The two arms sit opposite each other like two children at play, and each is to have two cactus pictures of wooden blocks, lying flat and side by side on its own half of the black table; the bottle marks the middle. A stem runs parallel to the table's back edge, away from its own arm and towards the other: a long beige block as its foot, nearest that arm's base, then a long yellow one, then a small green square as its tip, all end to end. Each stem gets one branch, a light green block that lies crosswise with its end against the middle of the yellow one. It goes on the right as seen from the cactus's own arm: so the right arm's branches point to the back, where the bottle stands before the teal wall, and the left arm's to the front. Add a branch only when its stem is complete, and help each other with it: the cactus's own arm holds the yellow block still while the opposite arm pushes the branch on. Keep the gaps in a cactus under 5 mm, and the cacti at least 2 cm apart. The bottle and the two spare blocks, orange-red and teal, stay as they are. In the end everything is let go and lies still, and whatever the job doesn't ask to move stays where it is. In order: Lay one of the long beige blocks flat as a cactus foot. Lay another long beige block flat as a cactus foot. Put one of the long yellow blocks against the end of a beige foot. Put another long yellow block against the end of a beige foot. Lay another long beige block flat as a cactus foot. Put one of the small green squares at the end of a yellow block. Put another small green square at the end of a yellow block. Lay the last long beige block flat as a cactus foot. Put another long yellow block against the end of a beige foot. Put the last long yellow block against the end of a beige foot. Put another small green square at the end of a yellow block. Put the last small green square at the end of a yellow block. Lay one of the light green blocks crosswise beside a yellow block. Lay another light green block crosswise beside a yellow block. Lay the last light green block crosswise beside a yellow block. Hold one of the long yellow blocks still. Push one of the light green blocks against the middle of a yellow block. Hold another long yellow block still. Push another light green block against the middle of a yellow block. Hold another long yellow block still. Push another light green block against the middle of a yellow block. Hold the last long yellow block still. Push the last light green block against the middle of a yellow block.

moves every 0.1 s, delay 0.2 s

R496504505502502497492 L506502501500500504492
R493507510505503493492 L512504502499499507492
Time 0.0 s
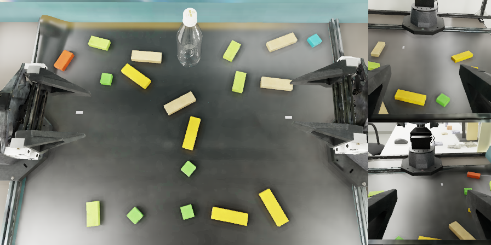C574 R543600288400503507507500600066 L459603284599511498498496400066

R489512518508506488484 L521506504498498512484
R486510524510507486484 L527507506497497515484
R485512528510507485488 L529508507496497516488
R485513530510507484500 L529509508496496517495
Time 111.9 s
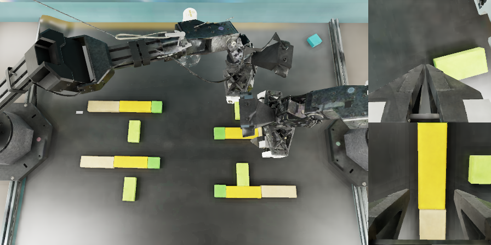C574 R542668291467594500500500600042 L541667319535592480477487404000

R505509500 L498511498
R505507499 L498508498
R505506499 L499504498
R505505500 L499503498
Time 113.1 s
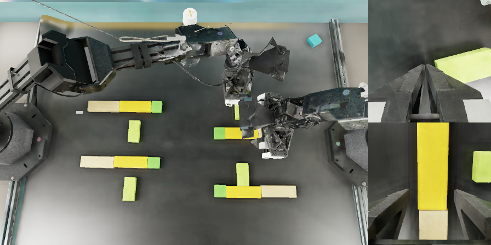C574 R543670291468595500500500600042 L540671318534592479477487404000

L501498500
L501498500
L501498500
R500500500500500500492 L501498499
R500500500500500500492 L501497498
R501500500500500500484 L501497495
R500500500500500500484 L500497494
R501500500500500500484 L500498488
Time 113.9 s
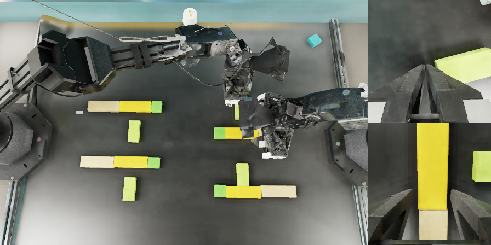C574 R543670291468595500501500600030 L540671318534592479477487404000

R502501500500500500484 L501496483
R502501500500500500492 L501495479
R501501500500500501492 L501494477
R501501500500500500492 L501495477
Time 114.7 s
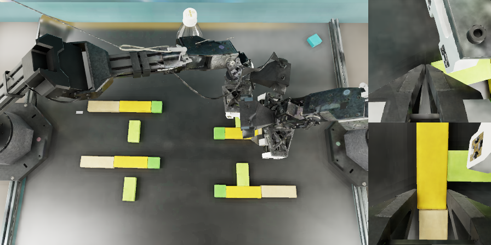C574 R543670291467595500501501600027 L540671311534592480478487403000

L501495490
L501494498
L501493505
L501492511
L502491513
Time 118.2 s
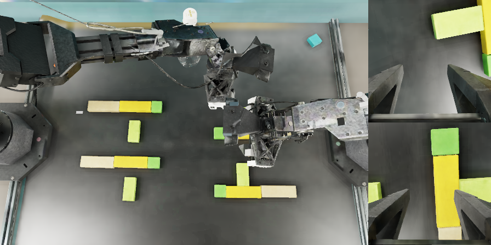C574 R531661285468594507507495600042 L526662314533593483482488402043

R456493482503501504500 L464493486503498501500
R453492482503500504500 L462494487503498501500
R453492483504500504500 L460496488502498501500
R455492486503501505500 L461496489502498501500
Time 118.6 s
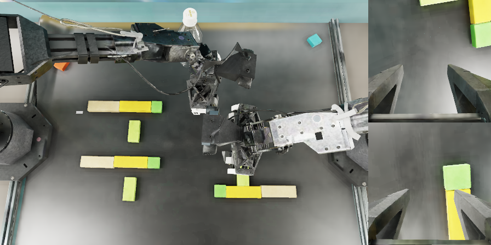C574 R520662282467594510510493599042 L515661311532594486484491402043

R454492487503501505500 L460498491502497501500
R452491488503501505500 L458499492502497501500
R455489489503501505500 L460500492502498501500
R454489490503501505500 L459501494502498502500
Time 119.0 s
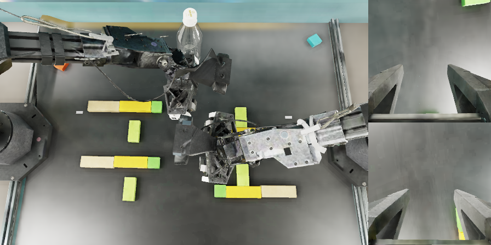C574 R506663280466593516514488598042 L502660309532594489487493401043

R452489491503502506500 L457501496502497502500
R455488493502502505500 L460501497502497502500
R455487495502501505500 L459502499502497502500
R453487496502501506500 L456504502501496503500
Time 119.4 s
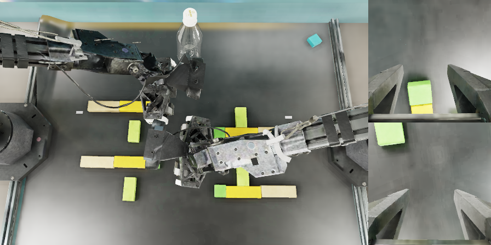C574 R493663279465592521518485597042 L489659307531595492489496401043

R456486498503502506500 L458504504501496503500
R456486501503502506500 L458506505501496503500
R457486503503502506500 L460508504502497503500
R461486503502502505500 L464508505502497503500
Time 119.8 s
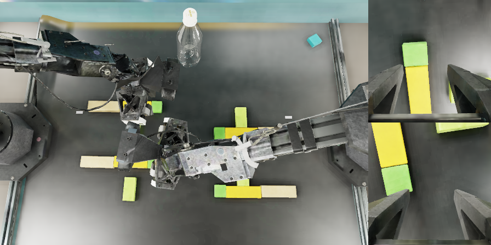C574 R479664280465590525521481596042 L475659308530595496492498400043

R467484503501502505500 L470508504501498502500
R472483504501501506500 L475510503500498502500
R476483504501501506500 L479512502500498503500
R479484502501501505500 L481512501500498503500
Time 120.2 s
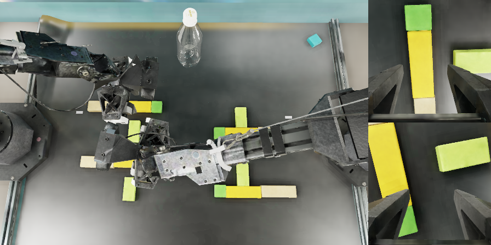C574 R471665281465589528524480595042 L467660309529596498494500400043

R481482501501500505500 L483512500500499503500
R483482501501500505500 L485511501
R483481501501500505500 L486510501500499502500
R484482501501500505500 L486510501
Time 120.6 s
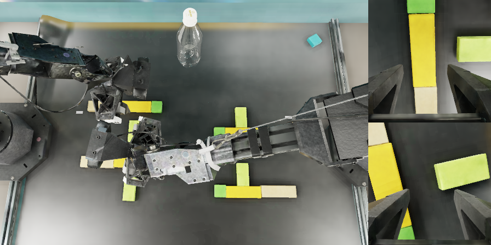C574 R467666283465589530525478594042 L463662310529596499495500400043

R484481502501500505500 L486510501500498503500
R487481501501500505500 L488509500500499503500
R489480500500500505500 L491508499
R490480499500500505500 L492508499
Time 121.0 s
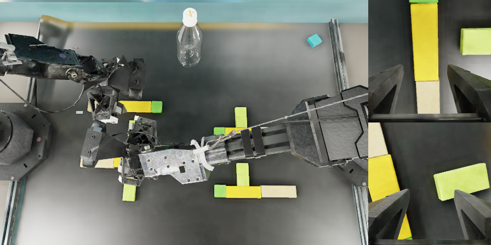C574 R465667284465588531526477594042 L461663311528596500495501400043

R491481499500500505500 L493507499
R491480498500499505500 L492507499
R491479498500499505500 L492507499
R493481498500499505500 L494506499
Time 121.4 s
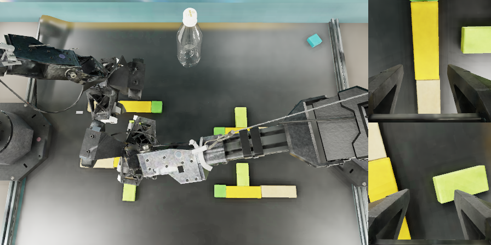C574 R464667284464588531526477594042 L461664310528596500495501400043

R495485499500500504500 L497504499
R496486499499500503500 L498503499
R497489498 L499503499
R498492499 L499502499
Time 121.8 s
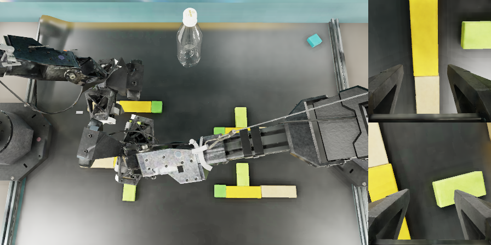C574 R463664284462587531526478594042 L459665310527596500496501400043

R500495499
R500498500
hold
hold
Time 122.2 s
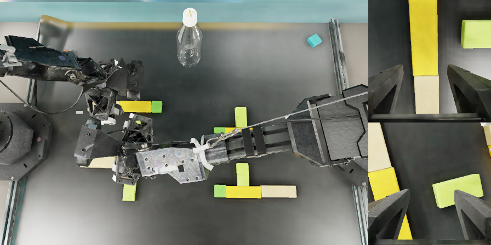C574 R462662283461587531527479594042 L459665310526596500496501400043

hold
R500508500501500500492 L500502500
R499513500501500500492 L500504500
R499514500500499500484 L500509500
R501514500500500499484 L500512500
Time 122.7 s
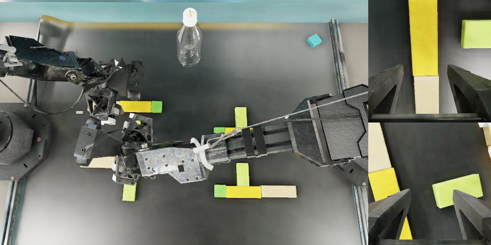C574 R462662284460586531527479594036 L459666310526597500496501400043

R503516500500500498484 L500512500
R504516500500500497485 L499511500
R504520500500500497488 L499506500
R505523501500500497491 L500502500
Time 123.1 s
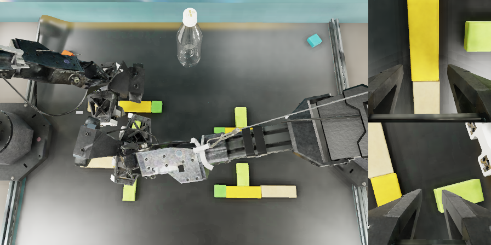C574 R461662283458586530527480594012 L459670310526597500497501400043

R505526501501500497494
R505529501501500496500
R506530501501500496500
R506528501500500496500
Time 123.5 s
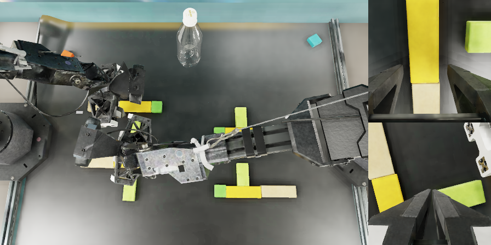C574 R460663283458585530526480594000 L459670310526597500497501400043

R506525500500500496500
R506524501500501496500
R506522501500501496500
R506521501501501496500
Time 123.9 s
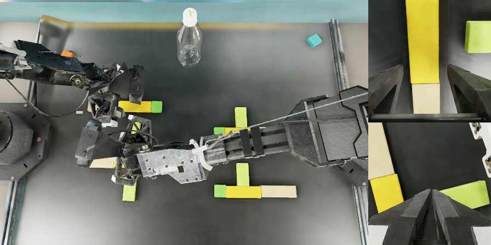C574 R460665283458585530526480594000 L459670310526597500496501400043

R506521501501500496500
R506520501501500496500
R505516501
R503510500
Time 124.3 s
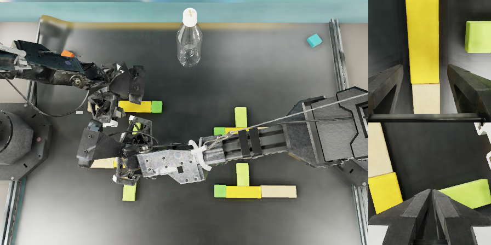C574 R461668283460586531526479594000 L459670310526596500496501400043

R502505500
R501502500
hold
hold
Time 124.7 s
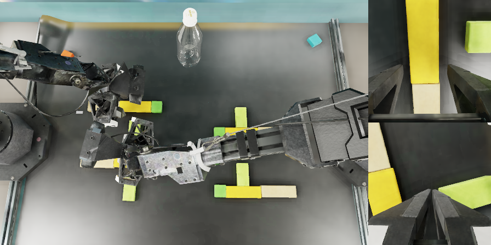C574 R462670284461587531526478594000 L459670310526596500496501400043

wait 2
R500500501 L500500500500499500492
R501501501 L500500500500499500492
R501502504 L500500500500500500484
R500501506 L500500500500499500484
R499498509 L499501500500500500484
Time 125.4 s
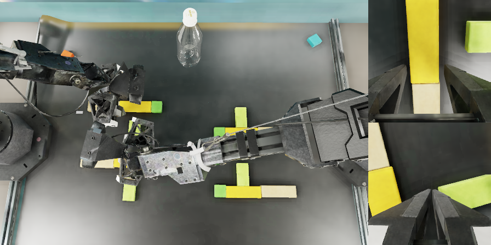C574 R462671284461587531526478594000 L459670310526597500496501400032

R499498513 L498502500500500500484
R499498516 L498502500500500500492
R499497516 L499501500500500500492
R499496515 L499501500500500500492
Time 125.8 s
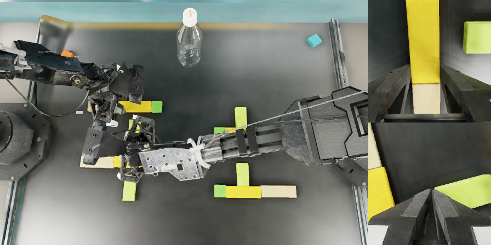C574 R462671287462587531526478594000 L459670310527596500497501400027

R499495514
R499495516
R500496519 L499502500
R500495516
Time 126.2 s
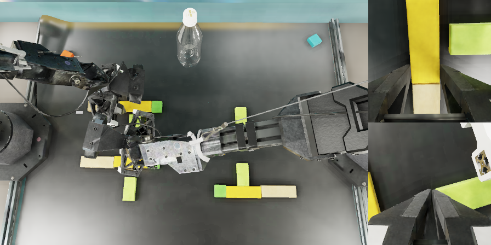C574 R462671290461587531525478594000 L459670310527596500497501400027

R501496512
R501496509 L499501500
R501495509
R501494499
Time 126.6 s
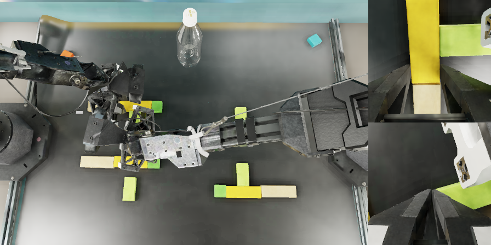C574 R462671292461587531525478594000 L459670310527596500497501400027

R501493492
R500493488
R499489486
R498486485
R496484484
R495482483498499503500
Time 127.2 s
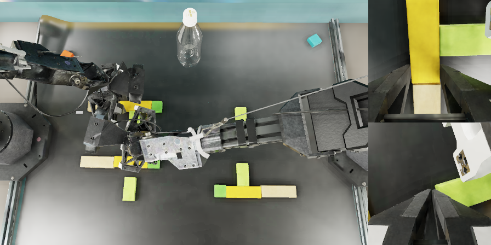C574 R464672291464587532527477594000 L459670311527596500497501400027

R494480483498499503500
R494478484499498504500
R493476485500498504500
R492477486500498504500
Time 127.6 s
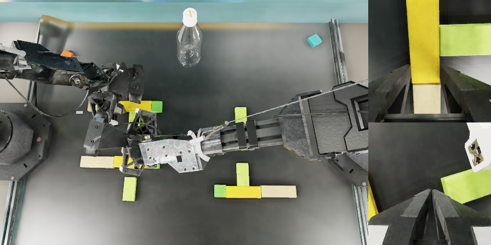C574 R464671289465588531527477594000 L459670311527596500497501400027

R492479489499499504500
R492480490499499505500
R492481491499499505500
R492481491499499505500
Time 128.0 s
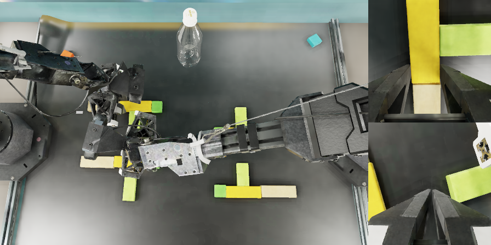C574 R464670288465588531526477594000 L459670311527596500497501400027

R493482492500498504500
R493484492500498504500
R495489495
R497494498
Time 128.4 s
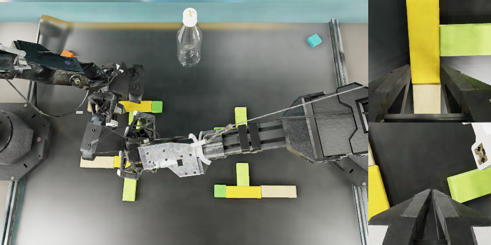C574 R463667286462587531526478594000 L459670310527596500497501400027

R499497500
hold
hold
hold
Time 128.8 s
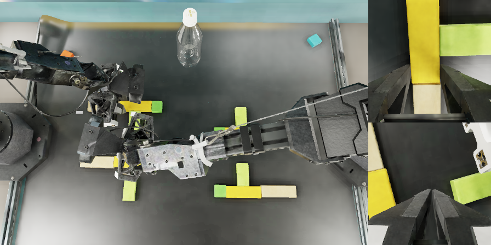C574 R462665285461587530526479594000 L459670310527596500497501400027

hold
L499500500500500500517
R501500501 L499500500500500500517
R500496500 L501491500500500500512
R501492500 L503481501
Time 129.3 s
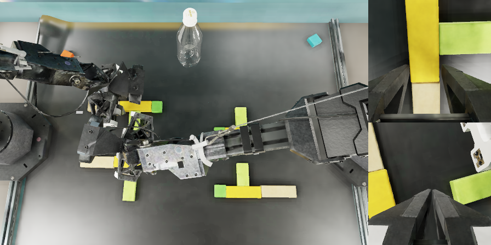C574 R462665285460587530526479594000 L458671310526597499497500400042

R500490491 L504475493
R499488482 L507472486501499496500
R499490469 L508476473501501496500
R498493459 L507482463501502497500
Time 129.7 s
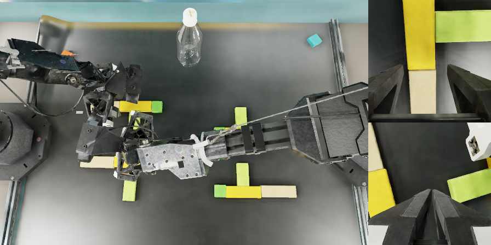C574 R462662283461587531526478594000 L457665307524597499498500400043

R499497461 L505488465501502498500
R499503460 L503492463
R500509462500501498500 L503494462
R502514467500501497500 L503495464
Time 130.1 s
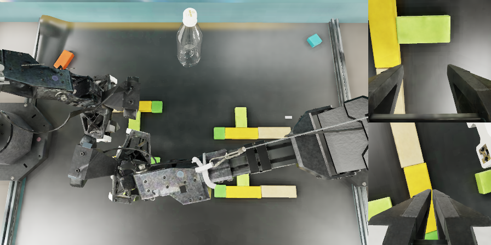C574 R461657271458586530526480594000 L458663297524597500498500400043

R502516466501501497500 L503497465500502497500
R501518470501501497500 L503497468500501497500
R501517472501500497500 L503498470500501497500
R501517477501500497500 L504497475500502497500
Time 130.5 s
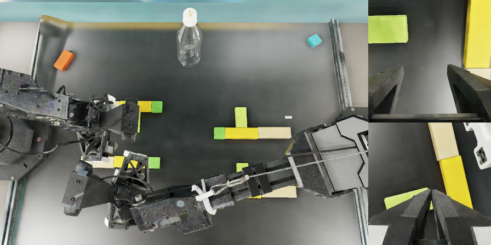C574 R461657259459586530527480594000 L457663285524597500498500400043

R501515487 L503498484
R502516490 L503500486
R501516491 L503501487
R502517491 L503502486
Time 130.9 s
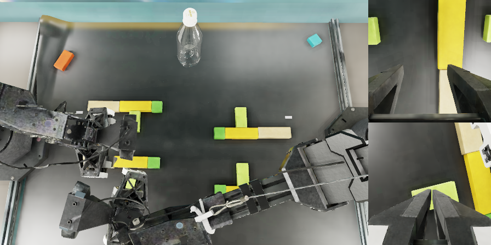C574 R461657252459586530527480594000 L458663279526597500497501400043

R502517490 L502502487
R502516490 L502501488
R502515491 L502501488
R502516492 L502501489
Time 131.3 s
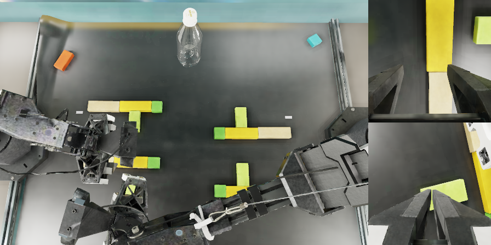C574 R460658248459586530527480594000 L457665275526597500497501400043

R502516493 L502500490
R502516496 L503499492
R502515498 L503498495
R502514500 L503498496
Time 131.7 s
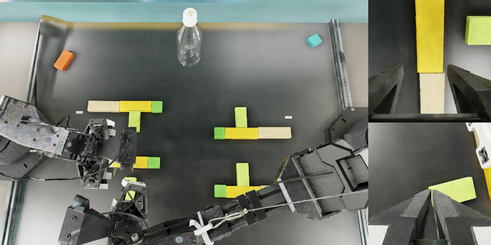C574 R461659246459586530527480594000 L457666274525597500497501400043

R502515500 L504497496
R502515500 L503498496
R502515501 L503498496
R502510500 L503498497
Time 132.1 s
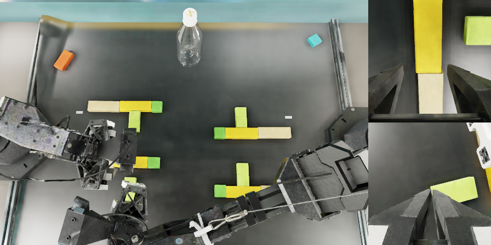C574 R461660246460586530527480594000 L457666273526597500496501400043

R502506500 L502498499
R501504500 L502498500
R501503499 L502498500
L502498500
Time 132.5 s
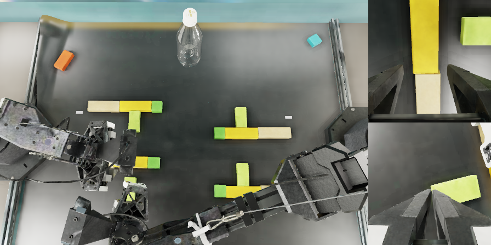C574 R461662247461587531527479594000 L458665273526596499496500400043

L502498500
hold
hold
hold
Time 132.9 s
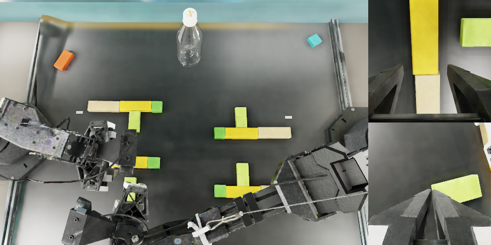C574 R461662246461587531527479594000 L458665273527596499496500400043

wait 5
R500506500 L500505499
R500512499 L500508500
R500515500 L499510500
R501515500 L498511501
R501513501 L496511501
R501511499 L495512501
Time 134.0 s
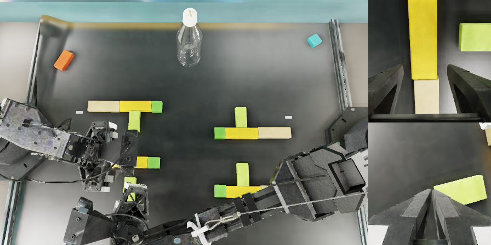C574 R461665246461587530527479594000 L459666272528596499496500400043

R501511500 L495512502
R501512500 L494511502
R501510500 L494510502
R501507500 L494508501
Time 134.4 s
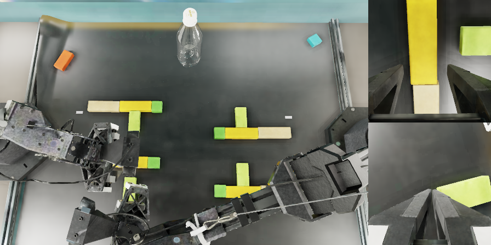C574 R461669246461587531527479594000 L460668272529596499496500400043

R501504500 L494507502
R502504500 L494506502
R501503500 L494507502
R501502500 L495506501
